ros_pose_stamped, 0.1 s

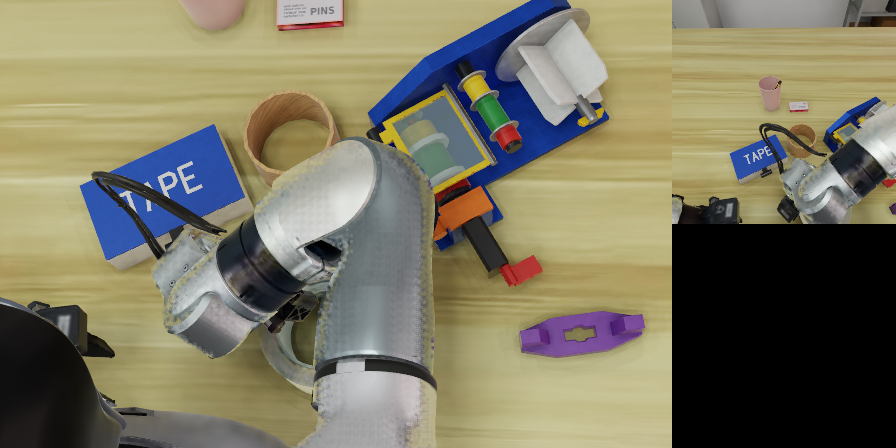R 203 -31 50, 19 -20 -96, -68 -73 1, 42. L 114 119 85, -5 -57 -82, 96 20 -20, 39. Camera 1 -204 877, 30 15 -94, 6 -99 -14
right_pose: {position: {x: 0.2029, y: -0.0308, z: 0.0502}, orientation: {x: 0.921, y: -0.364, z: 0.125, w: 0.057}}
right_gripper: {position: 0.0421}
left_pose: {position: {x: 0.1138, y: 0.1185, z: 0.0852}, orientation: {x: 0.578, y: 0.758, z: -0.254, w: 0.164}}
left_gripper: {position: 0.0395}

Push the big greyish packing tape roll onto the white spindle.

right_pose: {position: {x: 0.2031, y: -0.0299, z: 0.0492}, orientation: {x: 0.922, y: -0.364, z: 0.123, w: 0.053}}
right_gripper: {position: 0.0000}
left_pose: {position: {x: 0.1138, y: 0.1184, z: 0.0852}, orientation: {x: 0.578, y: 0.758, z: -0.254, w: 0.164}}
left_gripper: {position: 0.0400}
